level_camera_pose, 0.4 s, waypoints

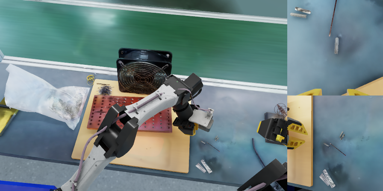R 390 742 346, -39 76 52, 85 52 -12, 94. L 190 912 443, 45 85 -28, -51 -2 -86, 18. Camera 968, 0 84 55, 100 0 0
R598686337461576552585552488094 L548728361545585472449498414018

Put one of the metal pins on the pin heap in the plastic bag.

R598686337461576552585552489094 L558734355551581471448502415016
